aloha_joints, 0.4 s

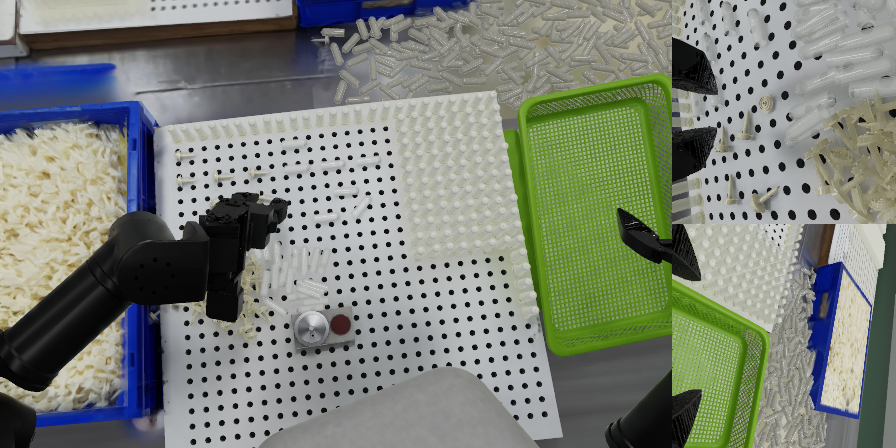R joints 4 -7 -47 -130 32 48 92, 375 -445 203, 76 30 -58, 36 -93 -1, 92. L joints -38 46 -54 -111 -80 -45 -57, 454 114 71, 48 -17 -86, 29 96 -3, 29. Camera 188 20 998, 22 -2 -97, -9 -100 0
[-0.660, 0.810, -0.938, -1.937, -1.392, -0.790, -0.993, 0.31, 0.067, -0.119, -0.815, -2.264, 0.551, 0.836, 1.607, 1.00]

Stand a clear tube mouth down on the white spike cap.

[-0.897, 0.859, -1.095, -1.811, -1.017, -0.554, -1.230, 0.33, 0.067, -0.119, -0.815, -2.264, 0.551, 0.836, 1.607, 1.00]
